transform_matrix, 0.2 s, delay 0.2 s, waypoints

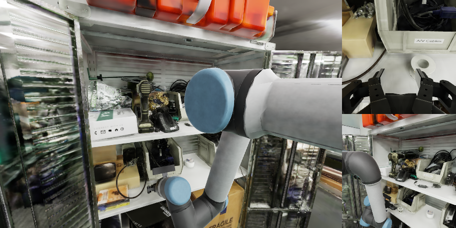R 727 217 56, 81 -10 -58, -12 -99 0, 52. Camera 183 437 527, 87 -45 -20, -45 -89 2
matrix: 0.572 -0.122 0.811 0.727 -0.068 -0.993 -0.101 0.217 0.817 0.003 -0.576 0.056; gripper: 0.052

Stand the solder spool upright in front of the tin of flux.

matrix: 0.573 -0.112 0.812 0.715 -0.065 -0.994 -0.091 0.170 0.817 -0.001 -0.576 0.065; gripper: 0.072
